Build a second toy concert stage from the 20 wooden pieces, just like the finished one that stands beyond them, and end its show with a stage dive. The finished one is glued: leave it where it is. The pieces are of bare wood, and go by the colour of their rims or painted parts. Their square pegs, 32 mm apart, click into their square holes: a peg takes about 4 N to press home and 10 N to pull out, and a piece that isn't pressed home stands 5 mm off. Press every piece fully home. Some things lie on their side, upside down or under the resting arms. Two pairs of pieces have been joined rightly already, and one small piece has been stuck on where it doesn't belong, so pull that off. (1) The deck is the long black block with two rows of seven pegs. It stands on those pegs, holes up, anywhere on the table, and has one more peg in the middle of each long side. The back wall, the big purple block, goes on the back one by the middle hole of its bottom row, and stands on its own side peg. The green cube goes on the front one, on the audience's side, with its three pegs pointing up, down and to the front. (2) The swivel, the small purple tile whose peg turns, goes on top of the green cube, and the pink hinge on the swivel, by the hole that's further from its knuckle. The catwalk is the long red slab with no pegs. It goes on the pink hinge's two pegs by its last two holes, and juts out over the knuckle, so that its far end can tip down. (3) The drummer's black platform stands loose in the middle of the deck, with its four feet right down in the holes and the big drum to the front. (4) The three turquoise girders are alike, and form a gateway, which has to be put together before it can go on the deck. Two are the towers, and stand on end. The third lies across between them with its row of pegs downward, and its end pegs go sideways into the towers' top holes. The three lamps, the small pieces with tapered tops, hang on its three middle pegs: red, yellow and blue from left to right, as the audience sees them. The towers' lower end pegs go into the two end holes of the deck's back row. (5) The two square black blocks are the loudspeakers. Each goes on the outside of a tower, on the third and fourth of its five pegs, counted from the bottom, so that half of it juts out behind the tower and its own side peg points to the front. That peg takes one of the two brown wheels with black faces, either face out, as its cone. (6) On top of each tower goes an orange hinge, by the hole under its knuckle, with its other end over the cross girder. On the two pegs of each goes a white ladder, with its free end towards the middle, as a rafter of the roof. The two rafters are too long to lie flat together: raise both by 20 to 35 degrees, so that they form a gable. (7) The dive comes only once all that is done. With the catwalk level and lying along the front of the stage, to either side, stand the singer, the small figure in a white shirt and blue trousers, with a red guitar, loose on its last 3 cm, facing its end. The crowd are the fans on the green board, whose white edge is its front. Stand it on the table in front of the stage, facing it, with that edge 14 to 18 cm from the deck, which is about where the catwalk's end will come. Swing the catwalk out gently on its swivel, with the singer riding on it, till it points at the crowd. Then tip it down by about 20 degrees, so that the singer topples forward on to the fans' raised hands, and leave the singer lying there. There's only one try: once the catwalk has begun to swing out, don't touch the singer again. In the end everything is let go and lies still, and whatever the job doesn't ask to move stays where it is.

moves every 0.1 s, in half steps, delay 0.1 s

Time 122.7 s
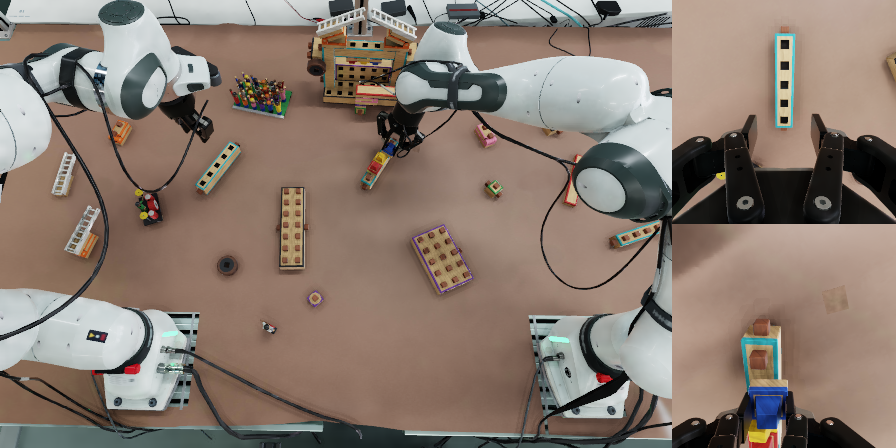C571 R529748391476594476585509448031e604627321 L410712381500600500586499448050e383591277

R494506504
R496504502
R500506500
R502506498
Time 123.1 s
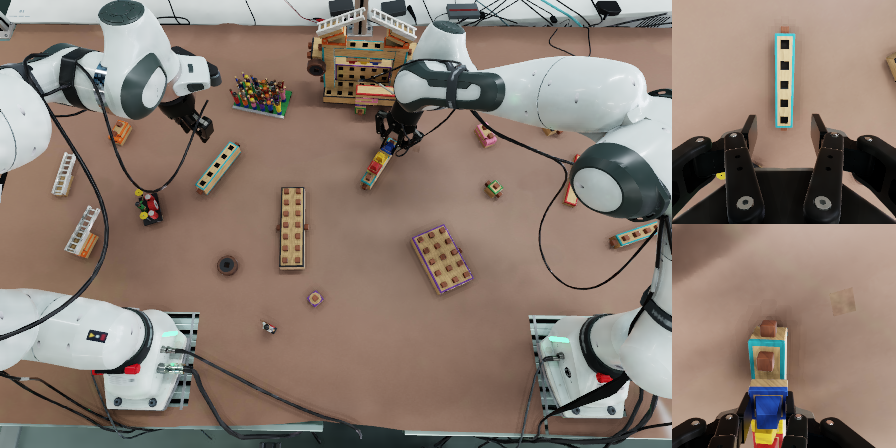C571 R528748392475594476585509448031e604627321 L410712381500600500586499448050e383591277

R502504496
R502504496
R502504496
R504504496
R502504496
R502504496
R502504494
R502504494
R498504494
R496504494
R494504492
R492504492
R488504492
R486506490
R484506490
R482506490
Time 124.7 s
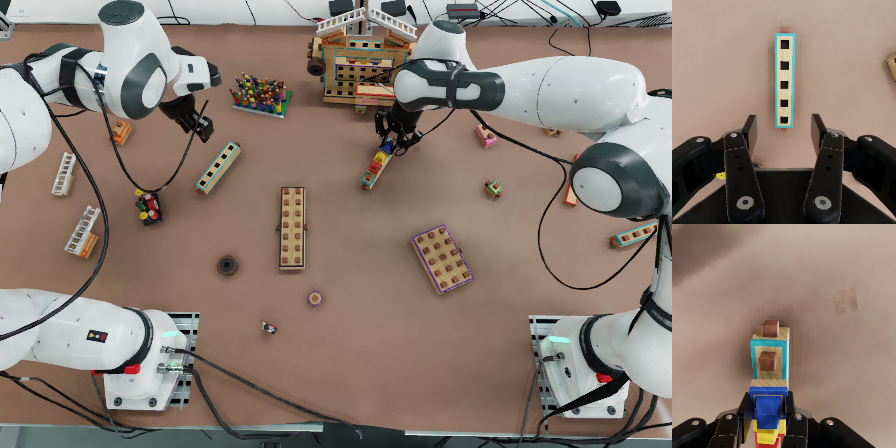C571 R527748392475594476585510448031e604628322 L410712381500600500586499448050e383591277

R484504492
R484496496
R484496496
R484496496
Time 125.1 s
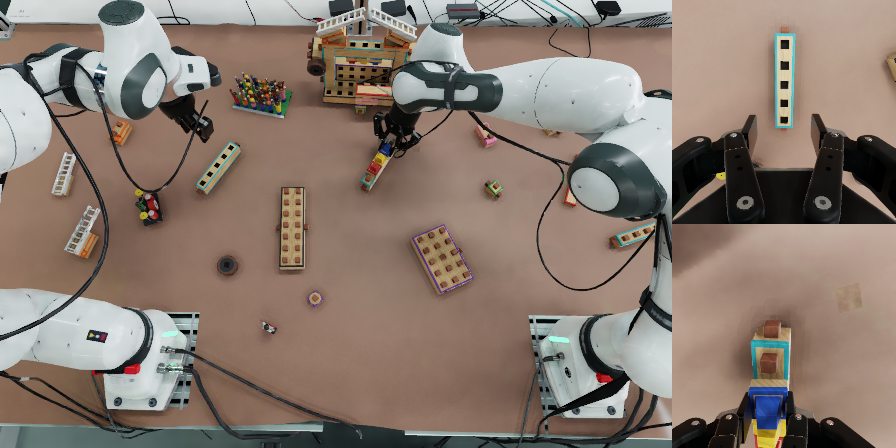C571 R527749391475594475585509449031e603629322 L410712381500600500586499448050e383591277

R484496496
R484496496
R484496496
R484496496
R484496496
R484496496
R484496496
R484496496
R484496496
R484496496
R484496496
R492498496502502494490
R500500498504502488490
R500500498504502484490
R500502496504500478490
R502506494502500478490
R504508494500500480490
R508512492500500484490
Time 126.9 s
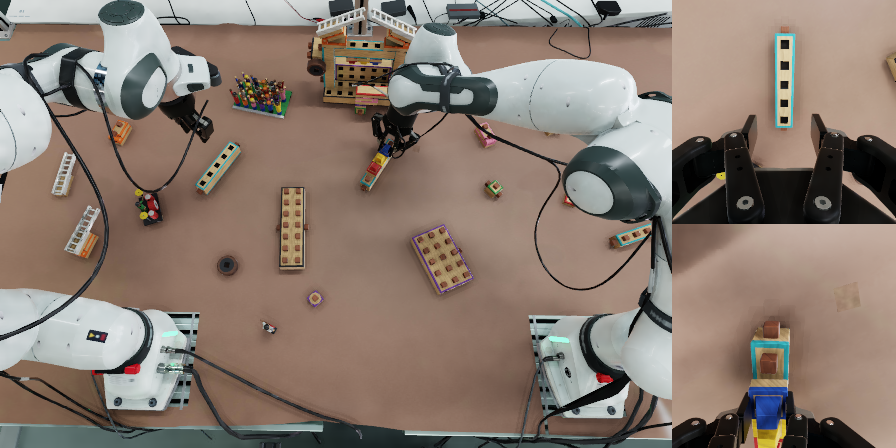C571 R527750391479595475586505449031e602629322 L410712381500600500586499448050e383591277

R512514490500502488490
R514518488500502488490
R514522486500500488490
R514522486500500488490
R514522486500500488490
R512516490500500490490
R508510494500500490490
R506506498502502490490
R504504500504502490490
R504504500504502490490
R504504500504502490490
R504504500504502490490
R504504500504502490490
R504504500504502490490
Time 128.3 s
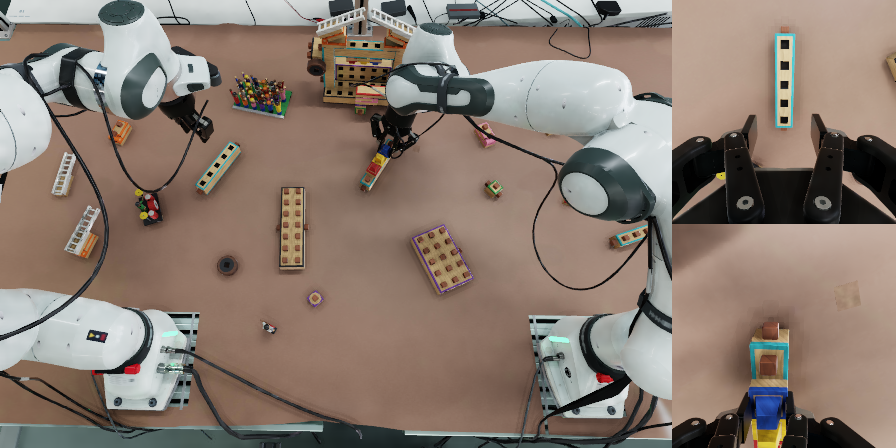C571 R527750391480595475586504449031e601630322 L410712381500600500586499448050e383591277

R504502500504500490490
R504500502502500492490
R506500500
R506500500
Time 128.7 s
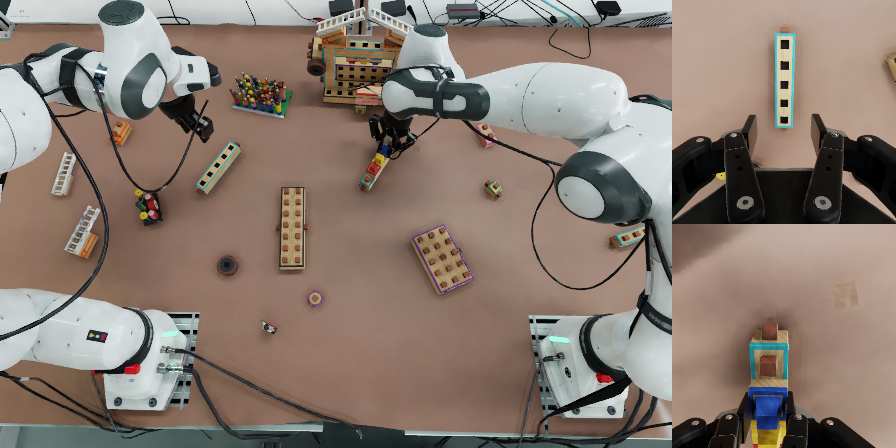C571 R526751391484596476586501448031e600631321 L410712381500600500586499448050e383591277

R506498500
R506498500
R506498500
R506498500
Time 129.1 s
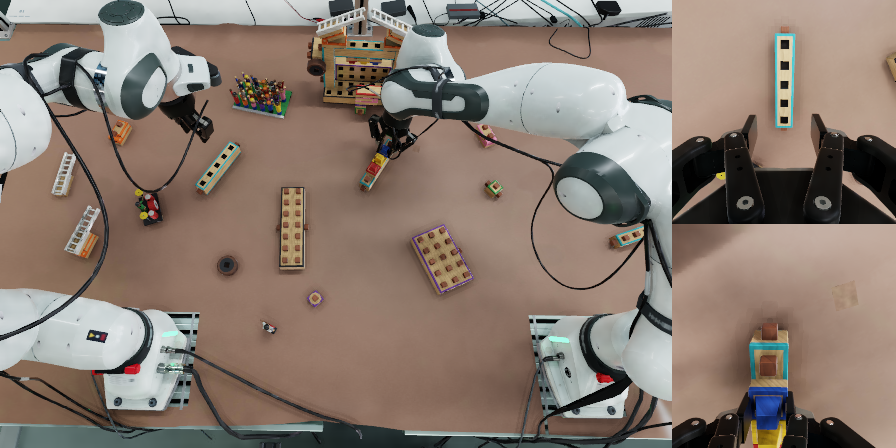C571 R526751391484596476586501448031e599631321 L410712381500600500586499448050e383591277

R506498500
R506498500
R504498498500500500514
R502496498500500500509
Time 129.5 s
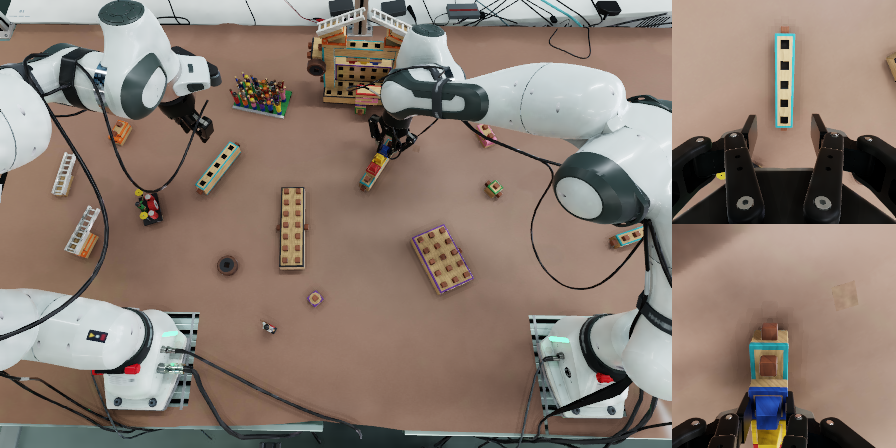C571 R526751391484596476586501448031e599631321 L410712381500600500586499448050e383591277

R502496498500500500509
R500496500
R492490502
R490484504
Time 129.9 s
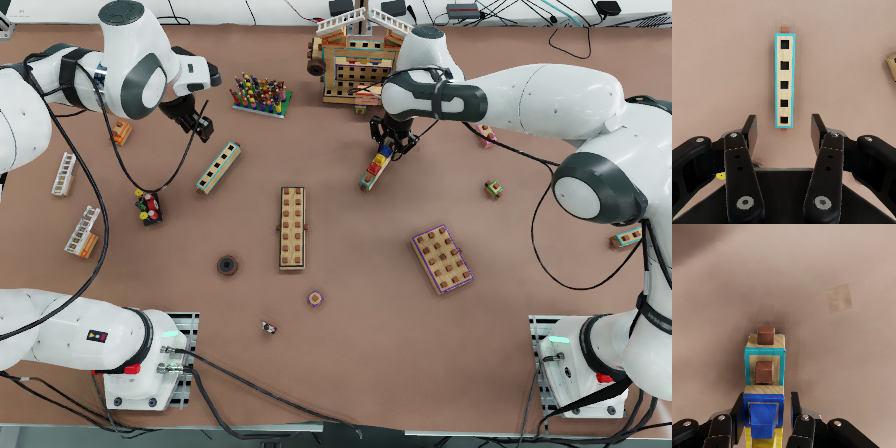C571 R528753390486596475586499449040e599632321 L410712381500600500586499448050e383591277

R490482504
R490484504
R490484502
R492488498
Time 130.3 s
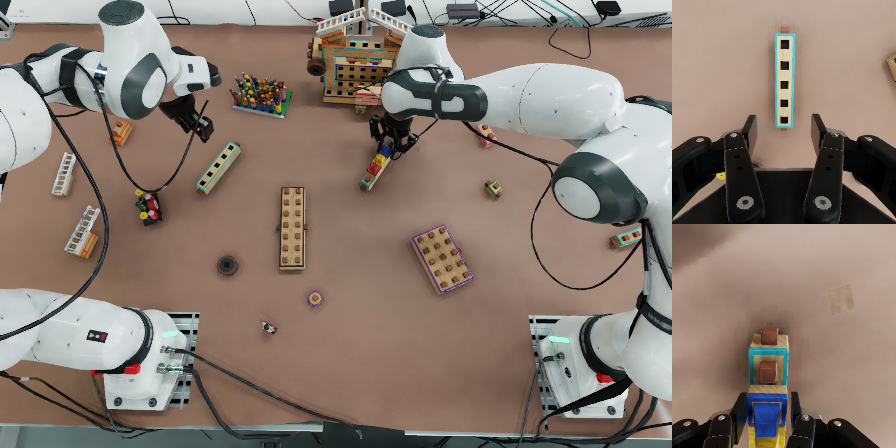C571 R527752391486596476586500449040e599631321 L410712381500600500586499448050e383591277

R494490496
R496494494
R498498494
R502500494
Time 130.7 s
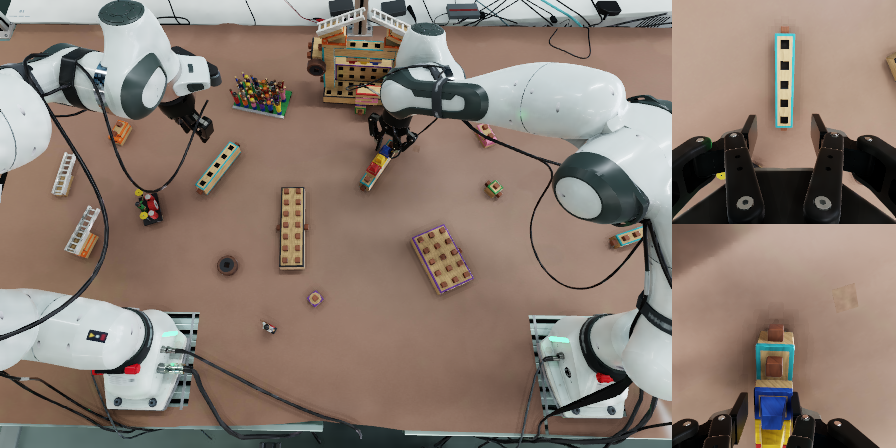C571 R526750391485596476586501449040e599631321 L410712381500600500586499448050e383591277

R502502494
R502502494
R502500496
R502498496
hold
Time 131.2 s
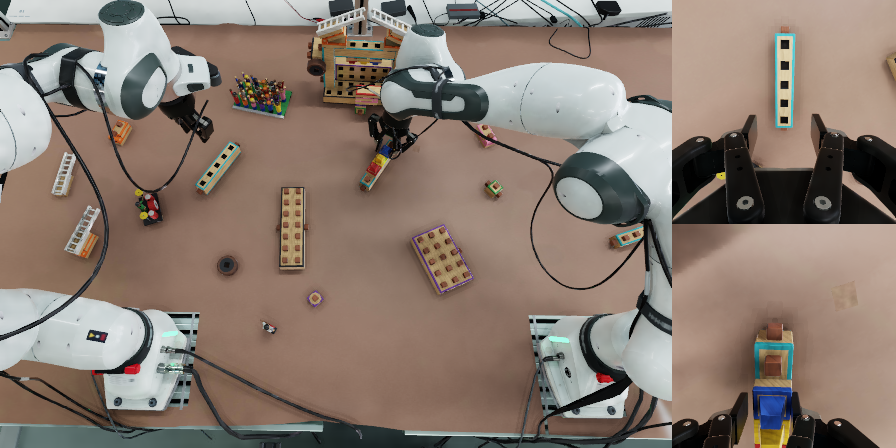C571 R526751391485596476586501448040e599631321 L410712381500600500586499448050e383591277

hold
hold
hold
hold
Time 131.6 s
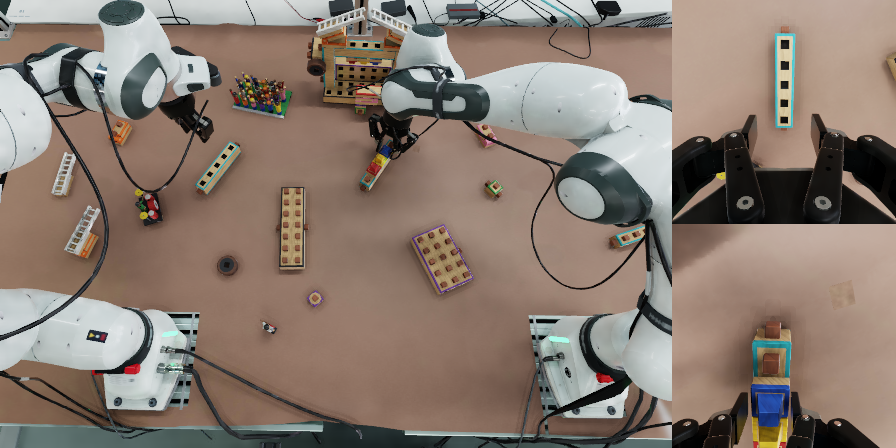C571 R527750390485596476586501448040e600630321 L410712381500600500586499448050e383591278

hold
R502474506 L502520504492500506506
R504444510 L504542508484502510506
R522402514 L510572512468500520506
R540368512 L516594524454500528500
R588374501500500498500 L522606536444500532500
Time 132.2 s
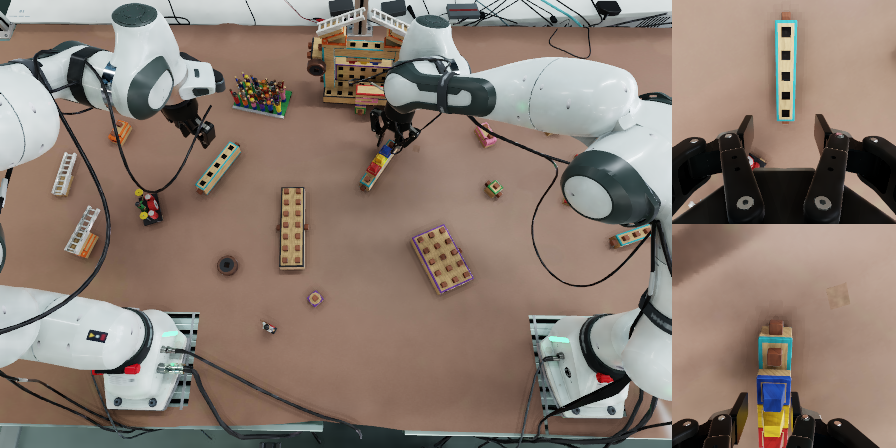C571 R527743392484596477585502448040e602627319 L409716379494600493585501447055e385593283

R630396487502498494500 L528614548442500532500
R666432469506498492500 L528612548446498528500
R686458455506494490500 L524608544454498526500
R692472450508494490500 L514586530468498518500
